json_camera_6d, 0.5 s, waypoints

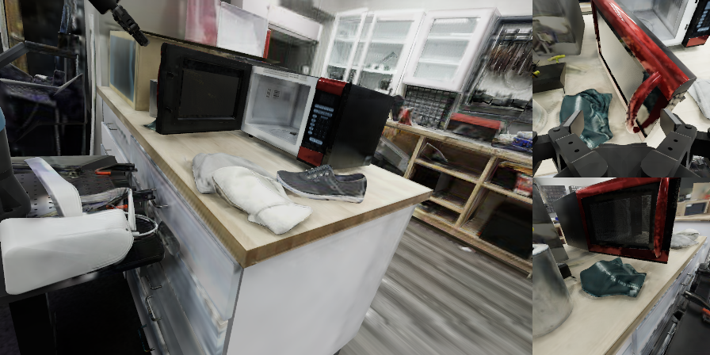R -365 -403 768, 51 59 63, 48 41 -78, 85. Camera 267, 19 -91 -37
{"arm": {"position": [-0.365, -0.403, 0.768], "rotation": [0.715, -0.695, 0.076, 0.481, 0.409, -0.775], "gripper": 0.085}}

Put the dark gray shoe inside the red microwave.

{"arm": {"position": [-0.255, -0.502, 0.636], "rotation": [0.751, -0.660, -0.006, 0.352, 0.408, -0.842], "gripper": 0.085}}
